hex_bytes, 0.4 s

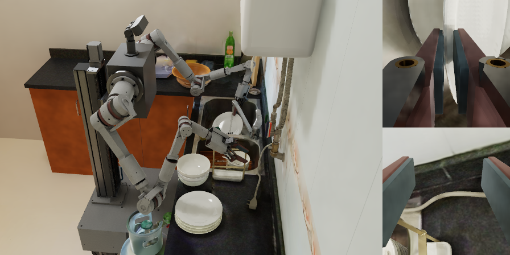R 229 1004 1253, 82 57 3, -18 31 -93, 45. L 272 1244 1976, -29 91 -30, -62 -42 -66, 6. Camera 1215, 0 56 83, 100 0 0

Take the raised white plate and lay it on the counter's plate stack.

8008008008008008006A076A9426218B779394EFFF
